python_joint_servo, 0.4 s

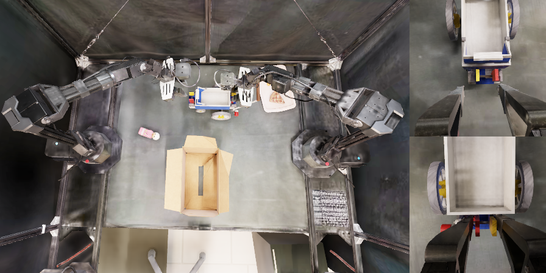R joints -38 4 22 21 46 -51, 218 -105 105, -1 40 -92, 100 1 -1, 23. L joints 41 0 21 -29 44 55, 225 88 152, 0 -56 -83, -100 -1 1, 40. Camera -144 -1 987, 21 1 -98, 2 -100 -1
right.servo_j([-0.669, 0.067, 0.389, 0.368, 0.807, -0.883])
right.gripper.move(0.023)
left.servo_j([0.707, 0.002, 0.372, -0.513, 0.773, 0.956])
left.gripper.move(0.040)

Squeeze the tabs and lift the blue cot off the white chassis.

right.servo_j([-0.674, 0.064, 0.389, 0.360, 0.803, -0.872])
right.gripper.move(0.018)
left.servo_j([0.644, 0.064, 0.267, -0.472, 0.791, 0.873])
left.gripper.move(0.011)
